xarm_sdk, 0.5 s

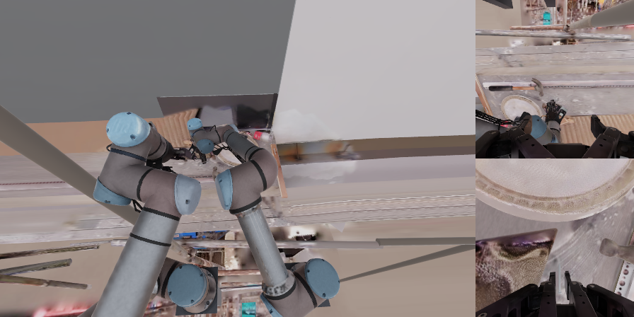R 672 245 24, 0 0 -100, -95 -31 0, 16. L 372 279 421, 45 -1 -89, 2 100 0, 88. Camera -76 61 967, 63 -3 -78, -5 -100 0
right.set_servo_cartesian([671.7, 244.6, 23.9, -180.0, -0.3, -72.0])
right.set_gripper_position(152)
left.set_servo_cartesian([371.8, 279.3, 421.2, -179.8, 27.0, 179.1])
left.set_gripper_position(850)

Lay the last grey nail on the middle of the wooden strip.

right.set_servo_cartesian([672.3, 243.7, 15.9, -180.0, -0.2, -72.0])
right.set_gripper_position(157)
